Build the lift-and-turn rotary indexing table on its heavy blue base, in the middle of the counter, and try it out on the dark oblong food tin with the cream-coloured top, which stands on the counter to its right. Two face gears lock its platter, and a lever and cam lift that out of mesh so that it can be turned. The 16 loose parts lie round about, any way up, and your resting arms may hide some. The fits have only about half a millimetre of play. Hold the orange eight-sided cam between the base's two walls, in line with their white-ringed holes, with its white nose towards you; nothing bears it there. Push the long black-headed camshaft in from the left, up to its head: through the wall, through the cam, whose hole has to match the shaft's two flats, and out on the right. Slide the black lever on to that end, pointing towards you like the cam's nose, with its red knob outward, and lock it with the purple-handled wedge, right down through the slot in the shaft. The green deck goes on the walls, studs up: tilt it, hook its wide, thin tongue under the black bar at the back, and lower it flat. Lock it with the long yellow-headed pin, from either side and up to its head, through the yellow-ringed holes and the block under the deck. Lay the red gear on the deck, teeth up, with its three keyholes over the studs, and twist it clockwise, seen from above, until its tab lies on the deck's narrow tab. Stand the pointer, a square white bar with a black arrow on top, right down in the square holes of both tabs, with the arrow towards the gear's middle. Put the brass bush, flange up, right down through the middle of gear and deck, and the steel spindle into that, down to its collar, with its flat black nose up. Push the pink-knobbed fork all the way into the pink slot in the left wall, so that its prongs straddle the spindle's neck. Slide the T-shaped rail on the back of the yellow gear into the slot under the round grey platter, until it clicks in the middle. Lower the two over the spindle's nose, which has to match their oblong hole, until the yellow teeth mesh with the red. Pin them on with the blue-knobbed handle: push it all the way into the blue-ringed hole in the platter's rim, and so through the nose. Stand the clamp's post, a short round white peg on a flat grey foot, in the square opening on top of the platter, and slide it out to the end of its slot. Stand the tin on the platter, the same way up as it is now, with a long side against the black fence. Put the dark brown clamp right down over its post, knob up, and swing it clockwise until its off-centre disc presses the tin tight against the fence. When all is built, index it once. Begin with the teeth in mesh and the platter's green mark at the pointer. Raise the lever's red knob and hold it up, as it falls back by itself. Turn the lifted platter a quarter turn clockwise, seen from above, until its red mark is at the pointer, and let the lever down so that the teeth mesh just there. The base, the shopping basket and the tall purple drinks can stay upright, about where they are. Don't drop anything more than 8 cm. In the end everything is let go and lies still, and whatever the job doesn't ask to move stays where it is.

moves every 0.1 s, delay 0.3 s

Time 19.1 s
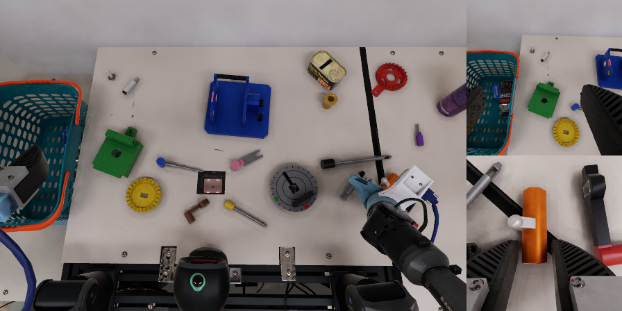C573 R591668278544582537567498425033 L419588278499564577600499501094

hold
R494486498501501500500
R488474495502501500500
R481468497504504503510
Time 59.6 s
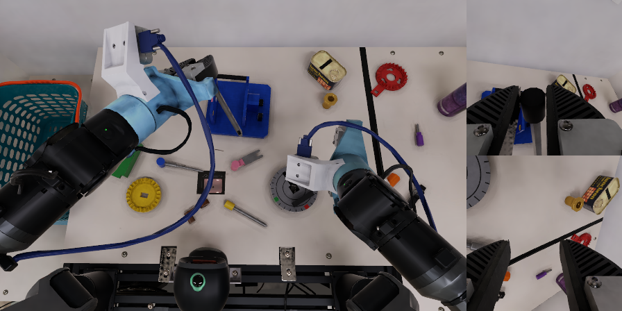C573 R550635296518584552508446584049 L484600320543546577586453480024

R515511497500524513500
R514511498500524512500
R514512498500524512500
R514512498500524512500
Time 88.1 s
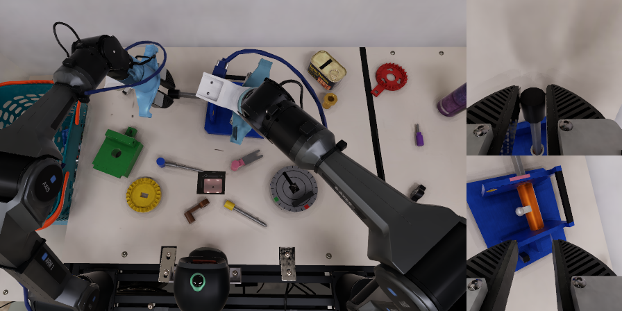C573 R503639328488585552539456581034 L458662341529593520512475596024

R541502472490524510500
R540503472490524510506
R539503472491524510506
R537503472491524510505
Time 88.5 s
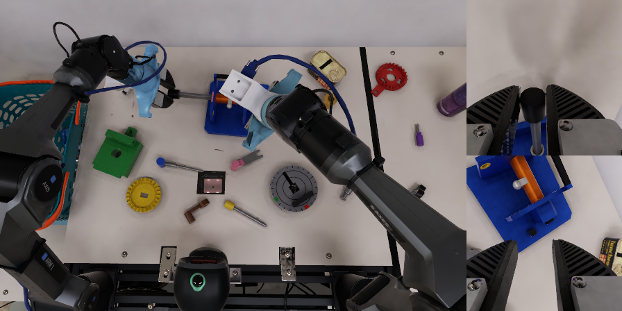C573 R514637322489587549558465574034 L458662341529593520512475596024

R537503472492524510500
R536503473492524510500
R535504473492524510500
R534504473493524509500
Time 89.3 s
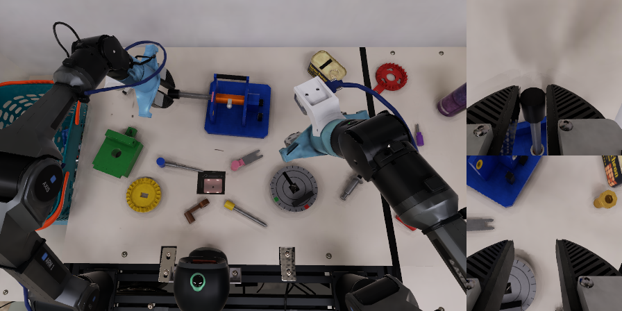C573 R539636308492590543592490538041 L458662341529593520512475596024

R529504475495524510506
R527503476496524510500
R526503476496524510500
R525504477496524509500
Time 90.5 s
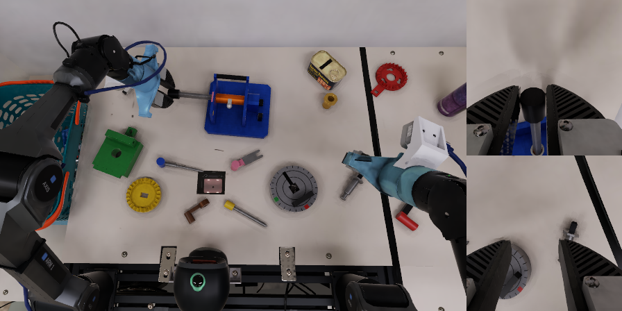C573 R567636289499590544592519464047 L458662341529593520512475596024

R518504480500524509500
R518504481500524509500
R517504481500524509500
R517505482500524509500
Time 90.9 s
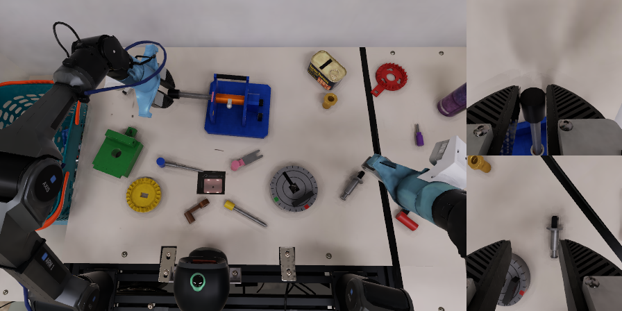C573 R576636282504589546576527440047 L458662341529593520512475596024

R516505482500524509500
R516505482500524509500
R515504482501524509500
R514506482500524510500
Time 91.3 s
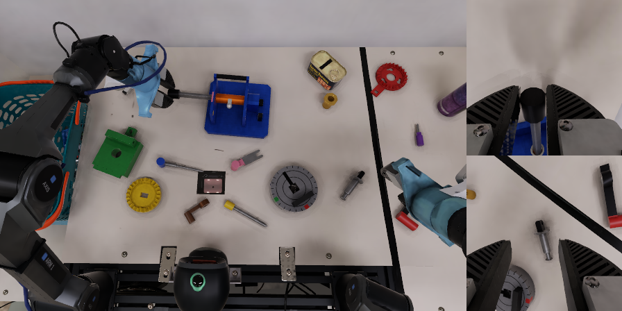C573 R584637277510588547555534424047 L458662341529593520512475596024

R514507483500524510500
R513509484499524511500
R513510484499523511500
R513512484498523513500
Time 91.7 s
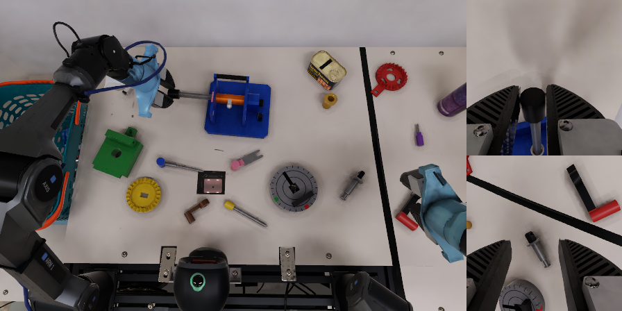C573 R590637271517587546530540413047 L458662341529593520512475596024

R512514484498523514500
R511517485497522515500
R510519485496521516500
R509522486495520518500
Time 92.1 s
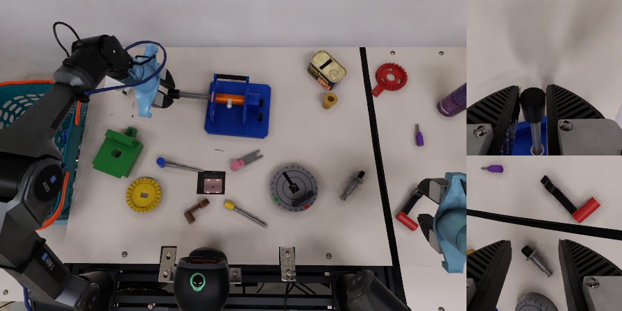C573 R596639266521588542503543410047 L458662341529593520512475596024

R508523486495520519500
R507523488495519520500
R508522489496519520500
R507521491496517519500
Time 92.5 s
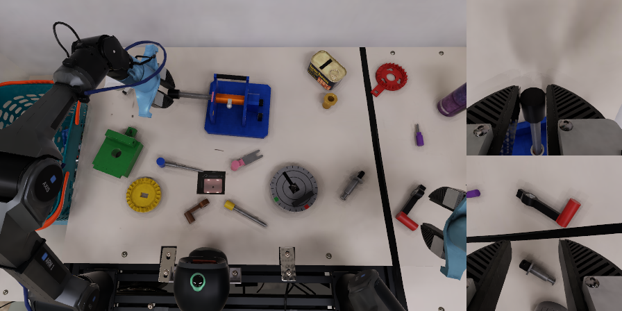C573 R601644261517592535476538411047 L458662341529593520512475596024

R506519492496515517500
R503515494497512515500
R502513495498510513500
R500511496498508512500
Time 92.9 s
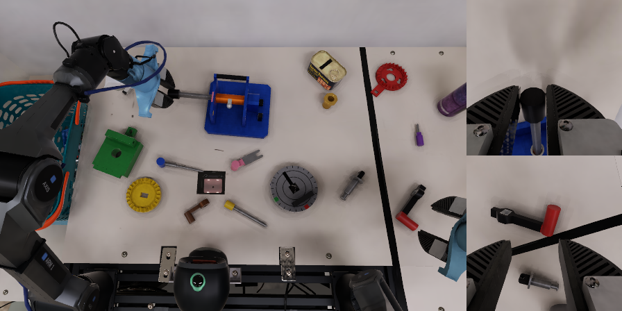C573 R604652257505596527453527416047 L458662341529593520512475596024

R500509497499507510500
R499508497499506510500
R499508498499506510500
R498508498499506510500
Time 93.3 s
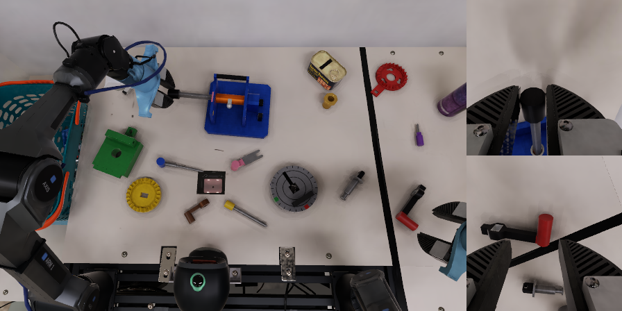C573 R606656255498597525443519420047 L458662341529593520512475596024

R497506498499505508500
R495503499499504506500
R495501500500502505500
R495501500500502505500
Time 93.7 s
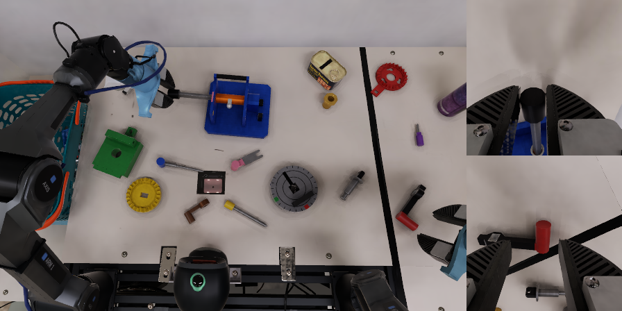C573 R607659254494597524437515423047 L458662341529593520512475596024

R495501500500501504500
R495500500500501504500
R496500500500501504500
R497500500
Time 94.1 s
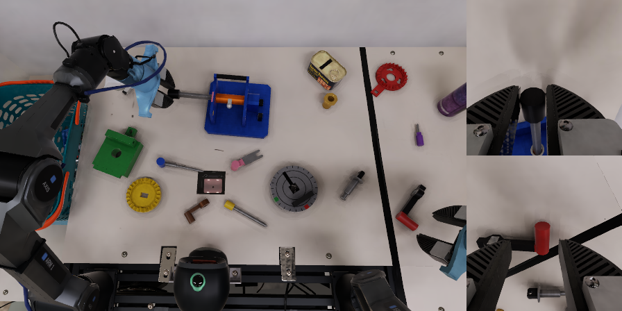C573 R607660254492597524436513425047 L458662341529593520512475596024

hold
hold
hold
hold
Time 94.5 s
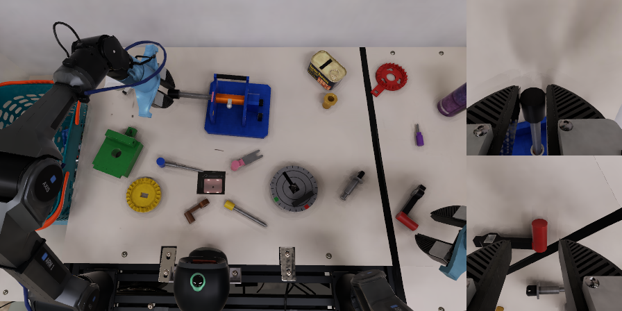C573 R606660254489597524435511425047 L458662341529593520512475596024

L503499501
L506499502501499499490
L506499502
L509499501
L512500501
L514499501501500498490
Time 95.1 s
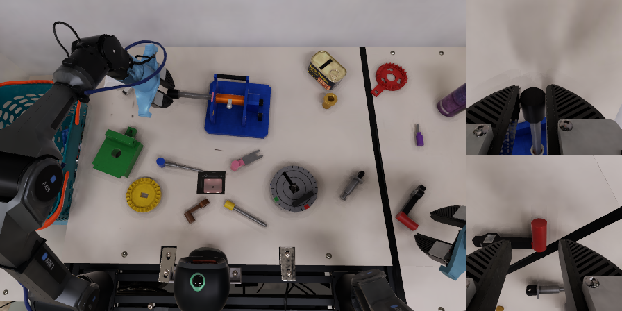C573 R606660254489597524435511425047 L457662341529594520512476596024

L516499501
L512500502
L509501502502501500490
L509500502
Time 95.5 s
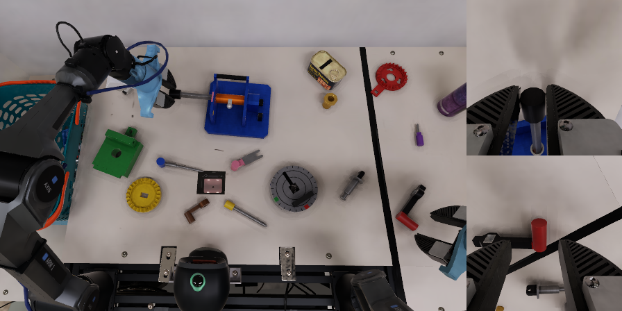C573 R606660254489597524435511425047 L459662340529594520511476596024

L510500502
L511501501
L511501501
L512499500
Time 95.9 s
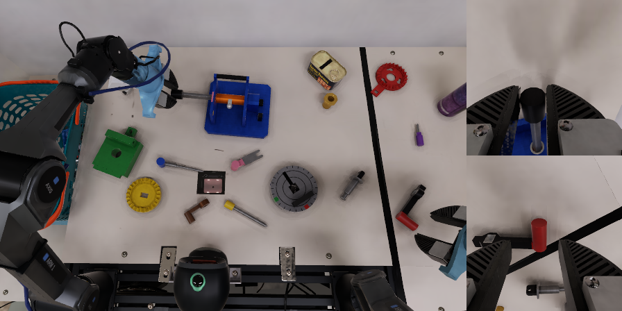C573 R606660254489596524435511425047 L460662340529594520512476596024

L513498499503500499490
L514497498504500499490
L515498498504500499490
L515498498504501499490
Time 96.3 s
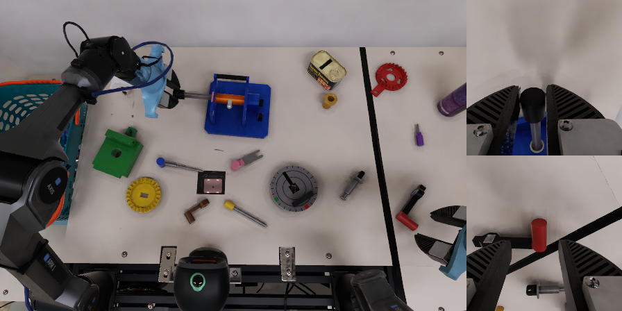C573 R606660254489596524435511425047 L461662340528594520512475596024

L513498498504501499490
L514498498504501499490
L515497498504501499490
L516497498504501498490
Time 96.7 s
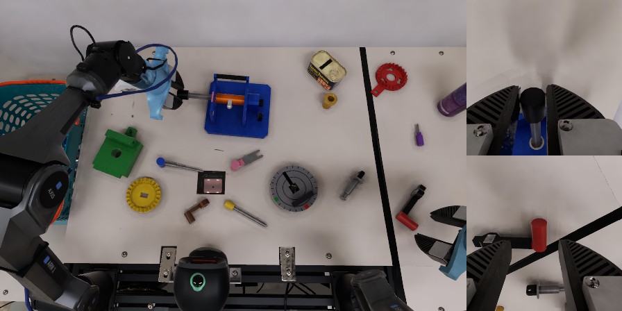C573 R606660254489596524435511425047 L464662340528593523512473595024

L519497498504501498490
L521497498505501498490
L521497498505501498490
L518496498505501498490
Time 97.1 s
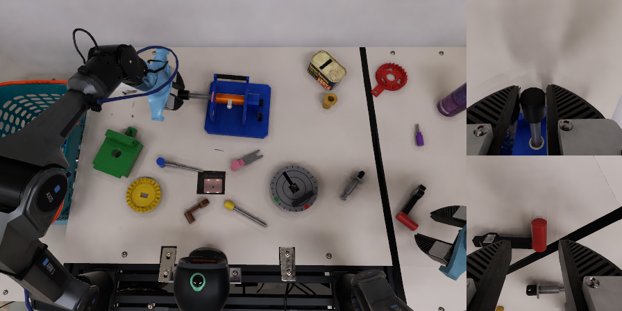C573 R606660254489596524435511425047 L464662340528593526511470595024

L515496498505501498490
L514496498504501499490
L515496499504501499490
L515495498504501499490
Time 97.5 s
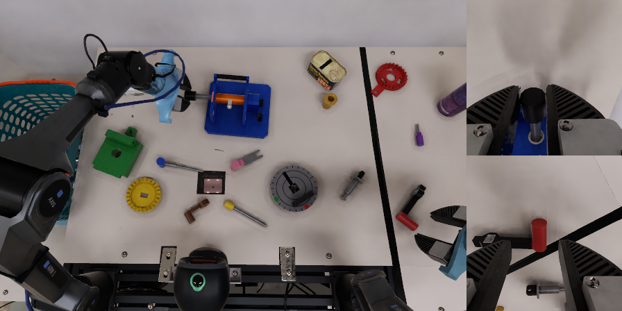C573 R606660254489596524435511425047 L469663340529591529511467594024

L514496499504502499490
L513496499505501499490
L514495499505501499490
L513495499505501499490
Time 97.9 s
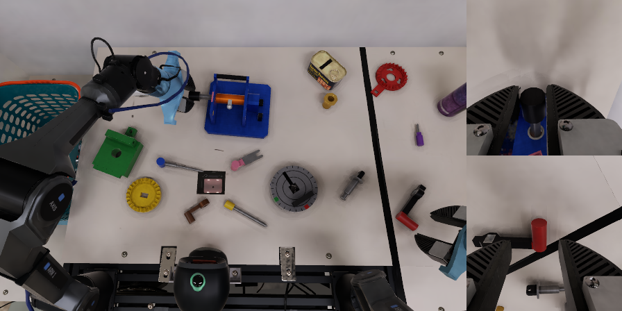C573 R606660254489596524435511425047 L472663339529591531511465593024

L514495499505501498490
L514495499505501499490
L513495499505502499490
L514497500504501499490
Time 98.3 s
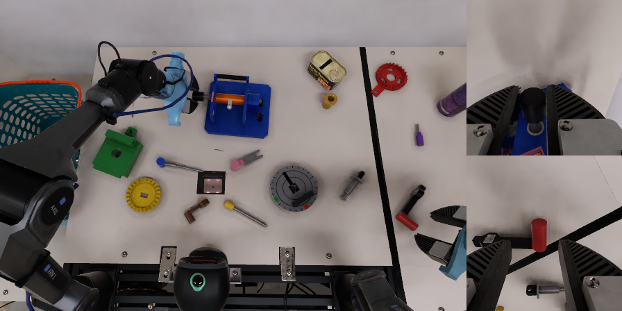C573 R606660254489596524435511425047 L474663339530590533511462592024

L513498501503501499490
L513498502503501499490
L513499500501501499490
L513500498
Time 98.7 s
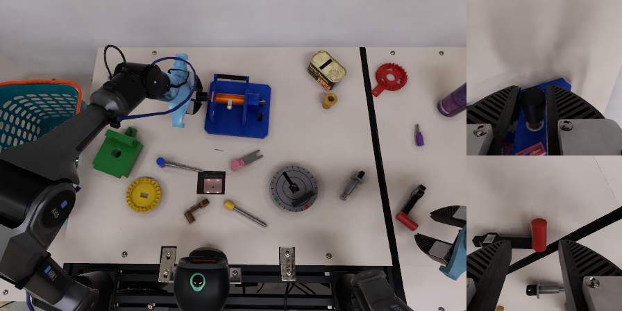C573 R606660254489596524435511425047 L476663339530589535511460591024

L511500498
L512500498
L513500498
L516500498
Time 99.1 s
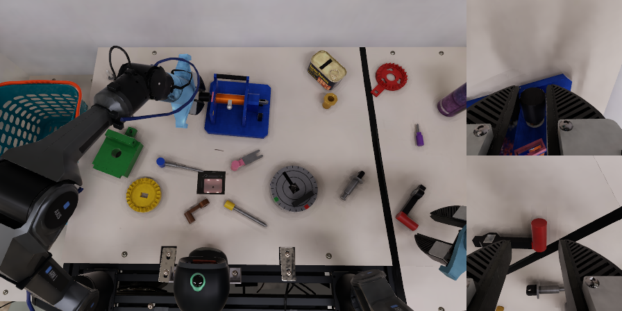C573 R606660254489596524435511425047 L478663339530588536511460591024

L516500498
L517500498
L516500498
L517500498
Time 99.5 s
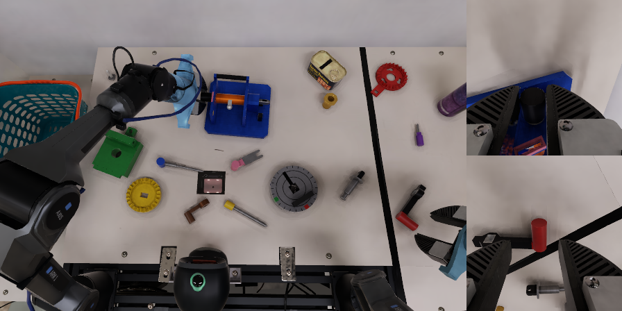C573 R606660254489596524435511425047 L479663339530588536511460591024

L519500498
L521500498
L523500498501503499490
L526499497501503498490
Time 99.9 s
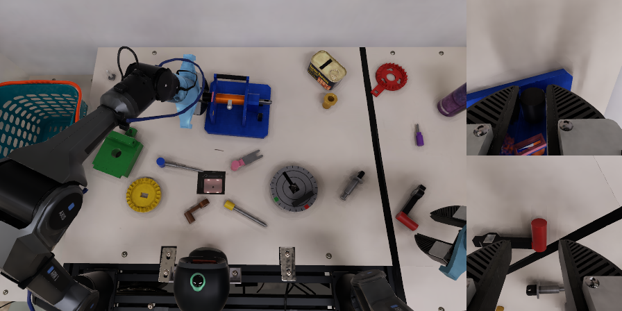C573 R606660254489596524435511425047 L480663338529589536510460591024

L528499497501503498490
L500500500500500500490
hold
L502500500
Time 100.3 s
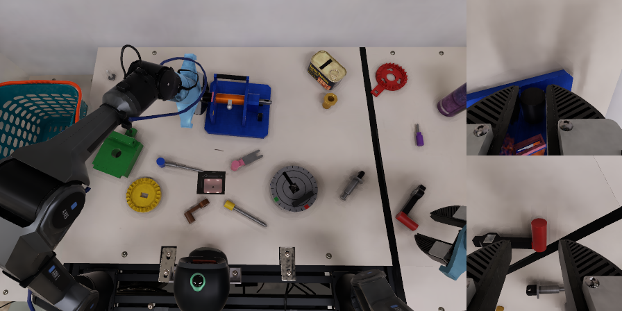C573 R606660254489596524435511425047 L480663339527590535511461591024

L503500500
R497510501500499499500 L503500500
R496519503500498499500 L503500500
R495524503499497499500 L503500500
R497521503500497498500 L503500500
R498517504500497498500 L502500500
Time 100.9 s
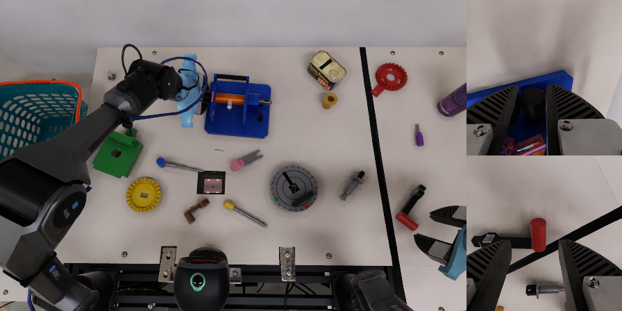C573 R606660254489596524434511425047 L480663339527590535511461592024

R499515504500498498500 L502500500
R499514504 L502500500
R499512503 L502500500
R499512502 L502500500
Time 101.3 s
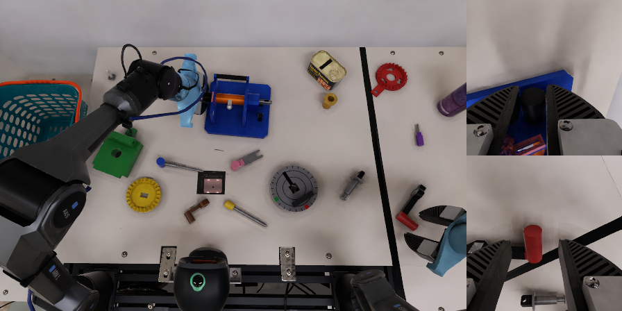C573 R604666255488597523435510425047 L480663339527590535511461592024

R499510502
R500506502
R501501502500500499500
hold
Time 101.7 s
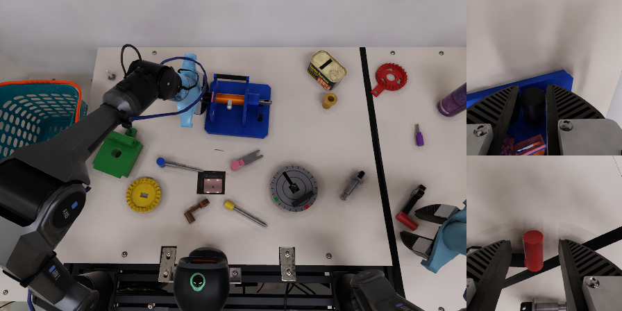C573 R604670256488597523435510425047 L480663339527590535511461591024

hold
R502501501
R502501501
R502501501
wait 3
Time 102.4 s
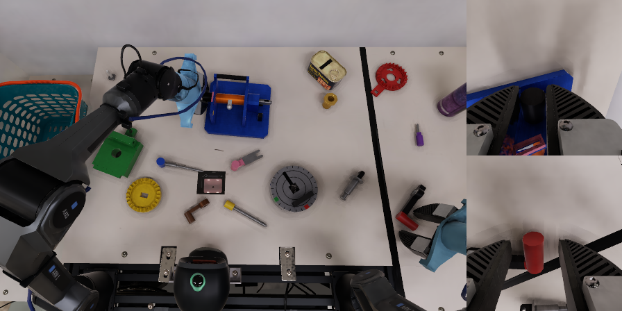C573 R604670256488597523435510424047 L480663339527590535511461591024

R499500499500500500460
R499500499500500501460
R499500499500500501467
R499500499500500500480
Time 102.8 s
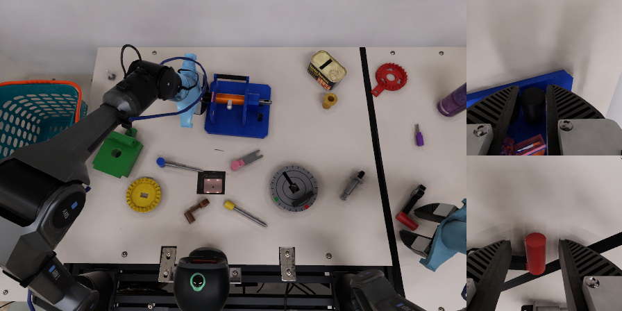C573 R604670257489597523436511424040 L480663339527590535511461591024

R500500500500500500480
R500500500500500500480
hold
hold
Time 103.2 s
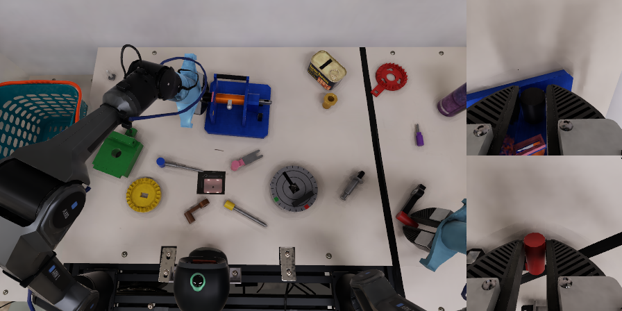C573 R604670257489597523435511424020 L480663339527590535511461591024

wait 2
R494488505499498499490
R488475510499495498490
R479471518498493499490
R473473522498492501490
R470478524498493502490
R468483525499493502490
R468485526499493501490
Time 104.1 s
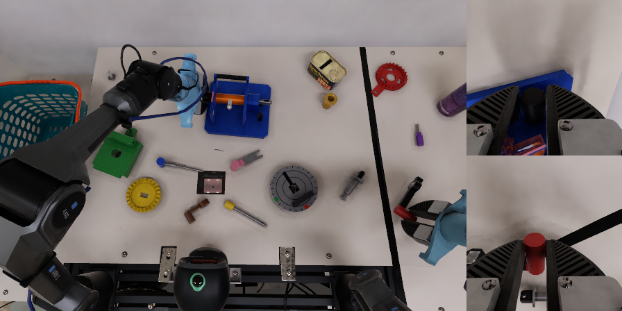C573 R601666260490597522439511422020 L480663339527590535511461591024

R467487527498493501490
R477489520499495501490
R477491520499494500490
R474492521498493500490
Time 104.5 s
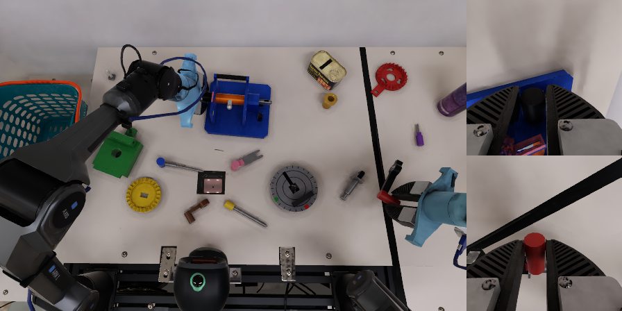C573 R589660270485597519446508416020 L480663339527590535511461591024

R469493526498492501490
R477494520498494501490
R477496520498494500490
R473497522498493500490
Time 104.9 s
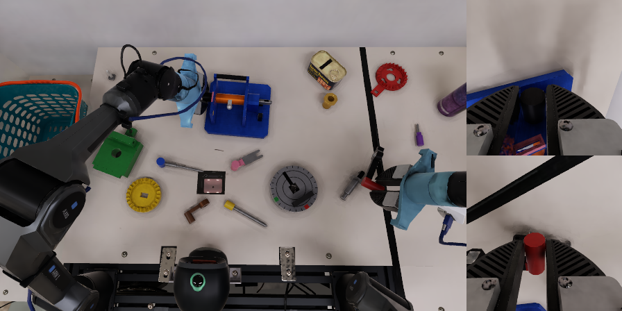C573 R581658277483597517453507412020 L480663339527590535511461591024

R468497526498492500490
R477497521499494500490
R477498522499494500490
R475499525499494500490
